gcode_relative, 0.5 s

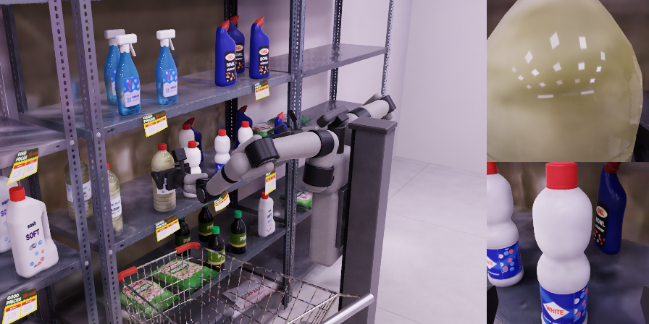R 448 -285 150, 78 62 -1, 62 -78 -1, 89. L 552 295 149, 98 -20 4, -20 -98 -1, 89. Base. Camera -617 1552 802, 52 -78 -34, -83 -55 0

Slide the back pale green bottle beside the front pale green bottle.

T1 G91 G1 X0.0 Y0.0 Z0.0 A0.0 B0.0 C0.0 S90.0
T2 G91 G1 X-1.9 Y0.2 Z-13.9 A0.3 B1.9 C0.0 S90.0
